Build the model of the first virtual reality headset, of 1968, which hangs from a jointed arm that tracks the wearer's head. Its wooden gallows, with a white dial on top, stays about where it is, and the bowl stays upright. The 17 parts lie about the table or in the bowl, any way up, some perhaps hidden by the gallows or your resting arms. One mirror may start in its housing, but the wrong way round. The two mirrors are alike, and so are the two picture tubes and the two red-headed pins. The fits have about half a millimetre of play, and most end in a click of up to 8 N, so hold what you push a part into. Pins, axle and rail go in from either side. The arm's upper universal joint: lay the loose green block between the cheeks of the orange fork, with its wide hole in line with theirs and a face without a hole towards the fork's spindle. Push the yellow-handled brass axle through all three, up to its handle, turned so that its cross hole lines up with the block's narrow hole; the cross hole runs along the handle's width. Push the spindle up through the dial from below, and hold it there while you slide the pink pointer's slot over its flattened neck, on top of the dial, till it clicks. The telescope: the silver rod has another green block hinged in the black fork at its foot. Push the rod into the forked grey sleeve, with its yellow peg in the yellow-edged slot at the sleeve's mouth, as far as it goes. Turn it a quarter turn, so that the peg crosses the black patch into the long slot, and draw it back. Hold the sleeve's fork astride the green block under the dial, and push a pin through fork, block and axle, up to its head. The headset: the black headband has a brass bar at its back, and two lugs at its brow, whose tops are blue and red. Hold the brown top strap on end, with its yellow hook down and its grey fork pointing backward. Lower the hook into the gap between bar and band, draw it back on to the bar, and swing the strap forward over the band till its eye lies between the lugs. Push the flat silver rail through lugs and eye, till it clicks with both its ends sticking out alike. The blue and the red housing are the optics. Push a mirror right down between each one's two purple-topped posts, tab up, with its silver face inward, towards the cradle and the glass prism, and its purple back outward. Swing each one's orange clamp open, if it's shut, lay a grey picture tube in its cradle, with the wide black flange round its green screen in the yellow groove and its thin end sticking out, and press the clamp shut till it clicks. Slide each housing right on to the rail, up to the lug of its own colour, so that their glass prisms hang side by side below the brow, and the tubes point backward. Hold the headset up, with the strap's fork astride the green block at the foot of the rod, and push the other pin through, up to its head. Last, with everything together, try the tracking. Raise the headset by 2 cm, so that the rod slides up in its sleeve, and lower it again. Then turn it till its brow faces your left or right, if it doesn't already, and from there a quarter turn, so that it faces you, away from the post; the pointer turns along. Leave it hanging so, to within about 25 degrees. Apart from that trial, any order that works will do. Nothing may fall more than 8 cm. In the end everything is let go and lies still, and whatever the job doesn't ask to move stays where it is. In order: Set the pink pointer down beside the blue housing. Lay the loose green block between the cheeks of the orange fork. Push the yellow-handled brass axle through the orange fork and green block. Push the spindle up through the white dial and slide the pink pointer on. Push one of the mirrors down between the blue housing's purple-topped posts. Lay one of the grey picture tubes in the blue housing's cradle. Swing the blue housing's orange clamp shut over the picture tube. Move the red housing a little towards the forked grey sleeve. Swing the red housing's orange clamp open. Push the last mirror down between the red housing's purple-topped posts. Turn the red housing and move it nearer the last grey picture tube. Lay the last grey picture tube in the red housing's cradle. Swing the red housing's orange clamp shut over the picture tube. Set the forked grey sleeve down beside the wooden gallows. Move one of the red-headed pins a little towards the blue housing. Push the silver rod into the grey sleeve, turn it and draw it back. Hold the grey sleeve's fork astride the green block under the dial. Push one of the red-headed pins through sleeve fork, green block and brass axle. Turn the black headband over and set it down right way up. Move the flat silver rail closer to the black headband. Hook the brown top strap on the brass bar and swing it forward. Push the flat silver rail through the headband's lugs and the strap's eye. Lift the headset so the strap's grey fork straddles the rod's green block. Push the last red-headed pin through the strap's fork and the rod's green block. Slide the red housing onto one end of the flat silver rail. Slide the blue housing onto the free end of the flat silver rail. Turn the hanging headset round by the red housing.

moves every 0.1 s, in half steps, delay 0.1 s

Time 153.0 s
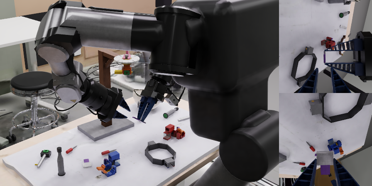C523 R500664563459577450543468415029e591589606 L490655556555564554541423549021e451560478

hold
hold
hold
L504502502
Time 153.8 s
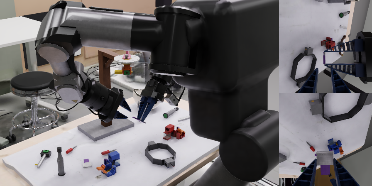C523 R500664563459577450543468415029e591589606 L491656557555564553541423549021e451560479

L505506507
L505506507
L507506505
L505508505
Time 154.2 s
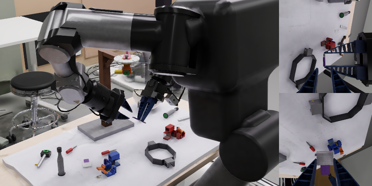C523 R500664563459577450543468415029e591589606 L492657558555564553541423549021e451561480

L505508505
L505506505
L507506505
L505506505
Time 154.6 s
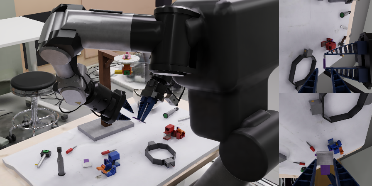C523 R500664563459577450543468415029e591589606 L493658559555564553541423549021e451563481

L505506505
L505506507
L505506507
L505506505
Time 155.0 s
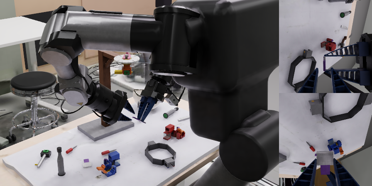C523 R500664563459577450543468415029e591589606 L494659560555564553541423549021e452564482

L505506505
L505506505
L503504504
L505504505
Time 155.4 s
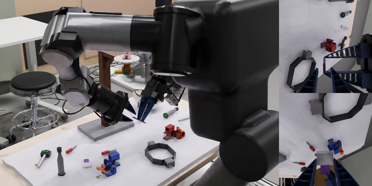C523 R500664563459577450543468415029e591589606 L495660561555564553541423549021e452565483

L505506507
L505506505
L505506505
L505506507
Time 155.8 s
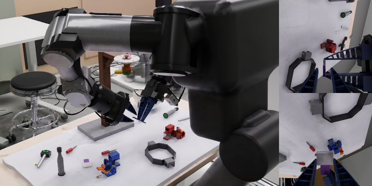C523 R500664563459577450543468415029e591589606 L496661562555564553541423549021e452566484

L507506507
L504504502
hold
hold
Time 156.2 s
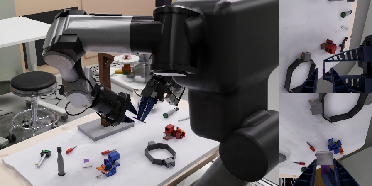C523 R500664563459577450543468415029e591589606 L497662563555564553541423549021e453567485

hold
L500500502500500500479
L500500502500500500479
L500500500500500500492
hold
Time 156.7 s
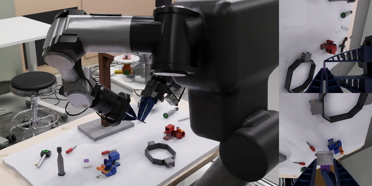C523 R500664563459577450543468415030e591589606 L497662563555564553541423549004e453567484

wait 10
L500500502495488491498
L498500502488474482498
L496500501487468478498
L494500501487470478497
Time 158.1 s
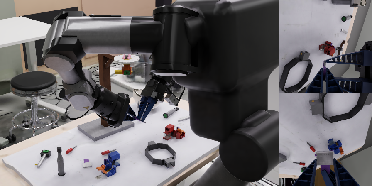C523 R500664563459577450543468415029e591588606 L496663563554562557526424559004e452568482

L494500503487470478497
L492500503486470480496
L492498503484468480496
L489498505487468478496
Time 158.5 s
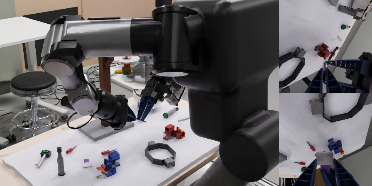C523 R500664563459577450543468415029e591588606 L496663563551561561503428569005e452570479

L489498505487470478496e498518469
R502502498500500500480 L492498503487470478500
R502502500500500500483 L491496505491470479500
R504504501500500498485 L491494505489470478500
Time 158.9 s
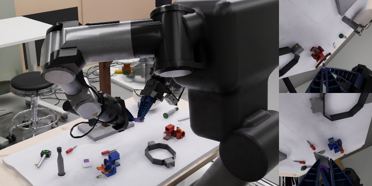C523 R499664563458576451543469415015e591588606 L495664562546559566473438574004e452573473

R506504499498500498486 L489494505489470478497
R506504499498500498487 L487492506489472476497
R508506497500500498488 L485492506489470476497
R508508497 L483494506491470479497
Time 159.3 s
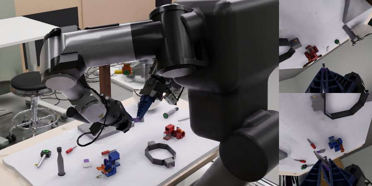C523 R498663563457576451543469415012e591588606 L494664562542559569449453572004e452576469

R511508495 L483494506491470477497
R513510496 L479494505489470476497
R513510496 L475492507489470478497
R515510496 L473492507489470478497
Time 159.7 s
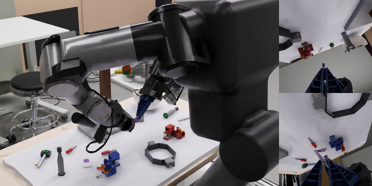C523 R498663564457576451543470415010e591588606 L494664561539558571430468564004e453578465

R515512494499498494491 L469494506489468478497
R517512492499498494492 L467496504490468481497
R519512492499498494492 L463496503490468481497
R521514491499498494492 L462498501489466478496
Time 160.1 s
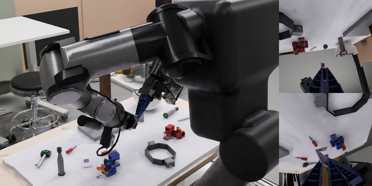C523 R497662564456576452542470415009e590588606 L493664561535558574414490549006e454582460

R521514493499498494493 L460498501489466478495
R523514493499498494493 L458500499488468480495
R523514493499498494493 L456502496488468480494
R523516493499498492494 L454504494486466480493
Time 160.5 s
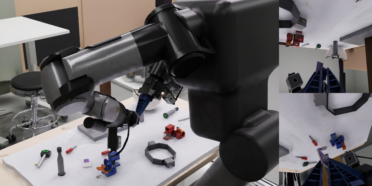C523 R496662564455575452543470414007e591588606 L492664561531558575405511531009e456586454

R525518493499498492532 L453506492486466480492
R525518493499496492533 L455508490486468480491
R522504499499496496524 L469504494492478487491
R509486509500498502505 L490504497497488492500
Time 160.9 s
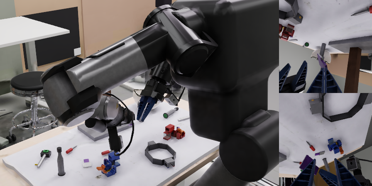C523 R500664562460577450543468416038e591588606 L485664559523561576404525509000e459589449

R506482515 L500502498497494494500
R504484513502498502500 L501502496497494496500
R500500500500500500500 L500500500500500500500
R500500500 L500500500500500500500
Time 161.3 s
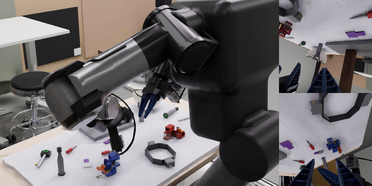C523 R502662564459576450544468416038e593587606 L485664559523561576404528506000e460591447

hold
R499498504
hold
hold
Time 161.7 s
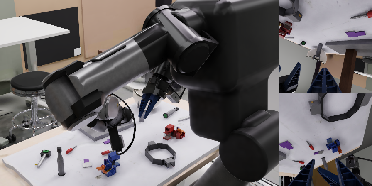C523 R502662564460576450544468416038e593587606 L484664559522561576404528505000e460590447

hold
L500460500
L500420500
L496438503502500502540
L498480504502500502540
L500500500500500500540
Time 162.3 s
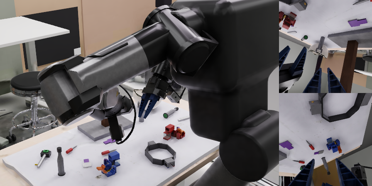C523 R502662564459576450544468416038e593587606 L484655559522561576404528505030e459586445

L500498500500500498538
L500498500500500498524
L498500502500500500510
hold
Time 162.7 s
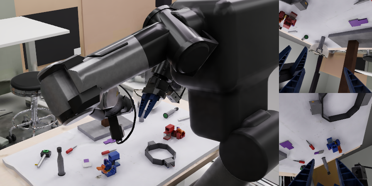C523 R502662564459576450544468416038e593587606 L485654559523561576404529506067e459586445

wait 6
R503500508e504500501
R514500530e516504498
R529504558502502498500e533508496
R548504583e547510494
